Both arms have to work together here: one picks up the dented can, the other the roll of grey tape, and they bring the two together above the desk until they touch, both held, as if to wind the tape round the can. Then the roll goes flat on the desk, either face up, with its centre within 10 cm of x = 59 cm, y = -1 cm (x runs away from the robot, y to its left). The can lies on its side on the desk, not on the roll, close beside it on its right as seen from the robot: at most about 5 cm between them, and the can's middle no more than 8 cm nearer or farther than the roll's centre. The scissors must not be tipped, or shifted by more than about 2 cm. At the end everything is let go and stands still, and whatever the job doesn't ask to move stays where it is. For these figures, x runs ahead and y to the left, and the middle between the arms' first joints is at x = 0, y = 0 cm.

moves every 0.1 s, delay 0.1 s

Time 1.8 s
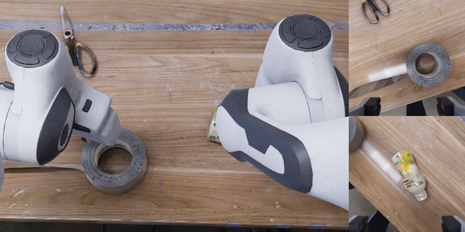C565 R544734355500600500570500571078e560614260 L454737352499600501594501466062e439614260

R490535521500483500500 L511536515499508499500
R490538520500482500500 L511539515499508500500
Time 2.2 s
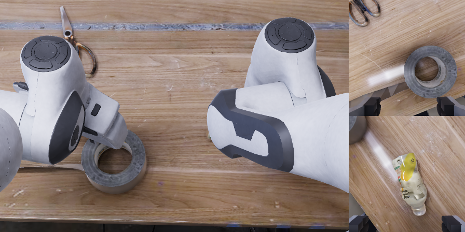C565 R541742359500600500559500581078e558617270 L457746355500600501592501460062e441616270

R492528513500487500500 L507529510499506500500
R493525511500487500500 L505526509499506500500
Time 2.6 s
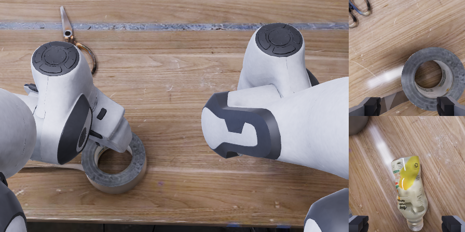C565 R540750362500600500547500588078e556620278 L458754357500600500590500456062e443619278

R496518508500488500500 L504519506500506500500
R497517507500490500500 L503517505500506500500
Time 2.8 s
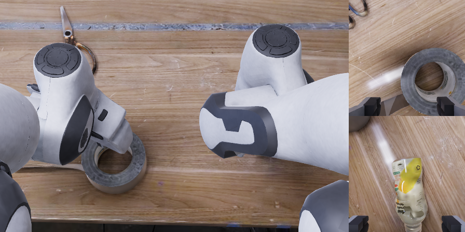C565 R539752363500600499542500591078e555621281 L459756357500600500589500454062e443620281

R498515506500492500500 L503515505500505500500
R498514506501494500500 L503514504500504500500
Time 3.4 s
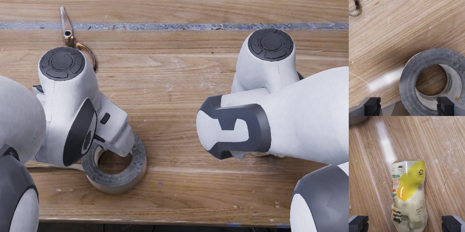C565 R538757364500600500535500594078e554623285 L459760358500600500587500451062e444623285

R501506504 L501506503
R501504503 L501505502
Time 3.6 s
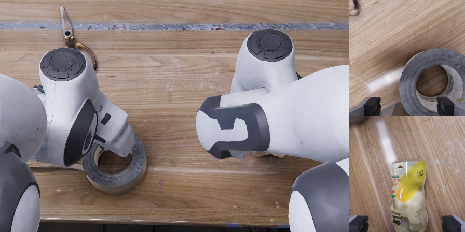C565 R538757365500600499535501594078e554624285 L459761359500600500587500450062e444623286

R501504503 L501504502
R501504502 L501505501
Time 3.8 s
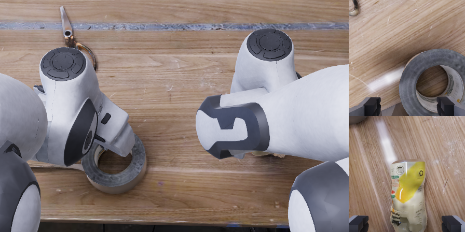C565 R537757365500600499535501594078e554624286 L459761359500600500587500450062e444623286

R501504502 L501505501
R501504502 L501505501
R501504502 L501505501
R501504502 L501505501
R501504502 L501504501
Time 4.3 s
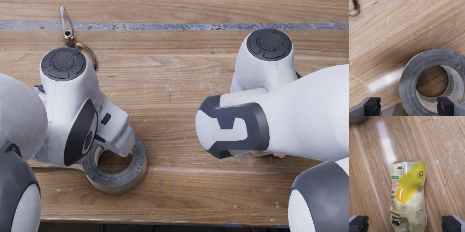C565 R537757365500600499534501594078e554624286 L459761359500600500587500450062e444623286

R502503502 L501503501
R502502501
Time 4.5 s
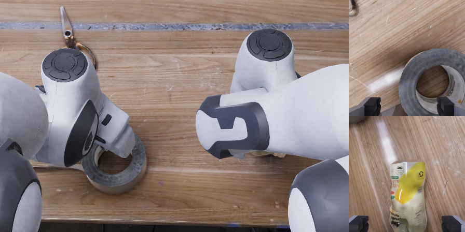C565 R537758365500600499534501594078e554624286 L460762359500600500586500449062e444623287

hold
hold
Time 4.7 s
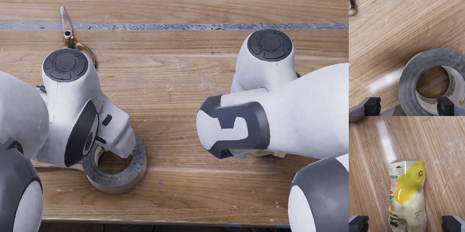C565 R538758365500600499533501594078e554624287 L460762359500600500586500449062e444624287

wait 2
R497505502 L499506500
R494510504 L498513499
R494521504 L498523499
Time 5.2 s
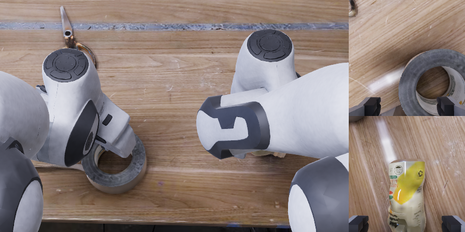C565 R537759366500600500533500595078e554625288 L460763359500600500586500449062e444624288

R495528503 L498529499
R496530502 L498530500
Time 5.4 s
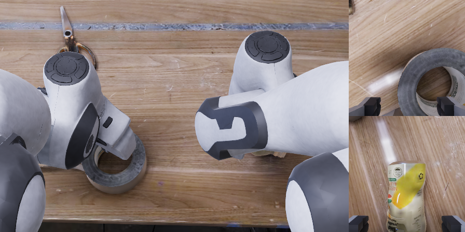C565 R537761366500600500532500595078e554626289 L460765359500600500586500448062e445625289

R497523502 L498523501
R498519502 L498519502
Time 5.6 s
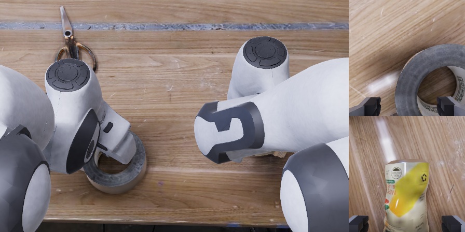C565 R537765366500600500532500595078e553628292 L460770358500600500586500448062e445627293

R498515502 L499515503
R498513502 L499513503
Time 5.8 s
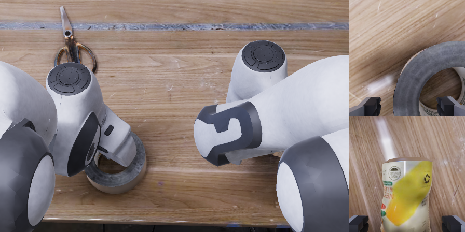C565 R536769366500600499532501595078e553630295 L460773358500600500586500448062e445629296

R498512501 L499512502
R499510501 L498510502
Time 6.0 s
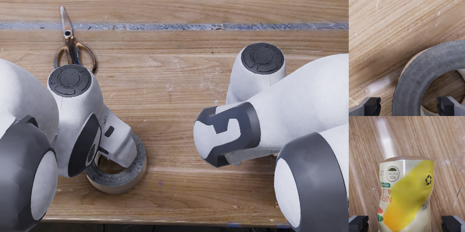C565 R536770366500600499532501595078e553631296 L460774358500600500586500448062e446630297

R499510501 L498509501
R499510501 L498509501
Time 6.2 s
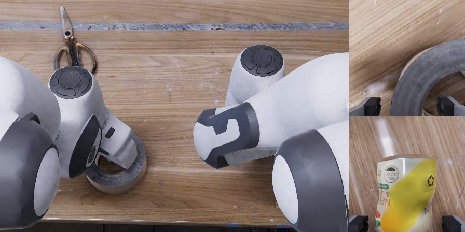C565 R536772366500600499531501595078e552632297 L460776358500600500586500448062e446631298

R499510501 L498510501
R499508501 L499507501
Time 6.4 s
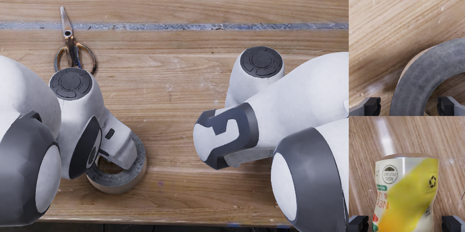C565 R536773366500600499531501595078e552632298 L460777358500600500586500448062e446632299

R499505501 L499505502
R499502501 L499502502
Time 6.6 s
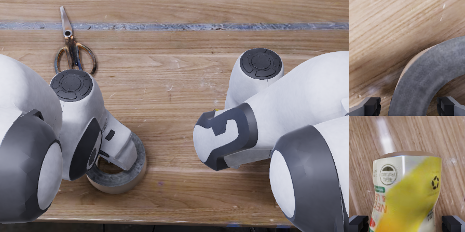C565 R536774366500600499531501595078e552633299 L460778358500600500586500448062e446633300

L498501502
L498500501
